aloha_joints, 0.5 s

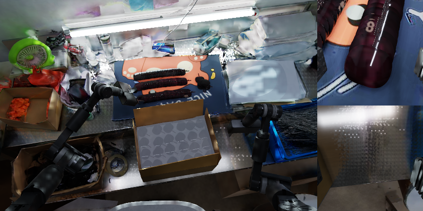R joints -70 75 101 -108 13 130 -7, 476 -436 173, 0 0 -100, -1 -100 0, 80. L joints -133 -91 130 -65 -50 64 31, 709 99 197, 23 -63 -74, -90 -42 8, 80. Camera 53 -19 1314, 47 0 -88, -2 -100 -2
[-2.316, -1.581, 2.268, -1.132, -0.877, 1.125, 0.533, 1.00, -1.222, 1.303, 1.769, -1.886, 0.229, 2.275, -0.126, 1.00]

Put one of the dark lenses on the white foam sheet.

[-2.330, -1.594, 2.288, -1.079, -0.887, 1.095, 0.551, 0.97, -1.222, 1.303, 1.769, -1.886, 0.229, 2.275, -0.126, 1.00]
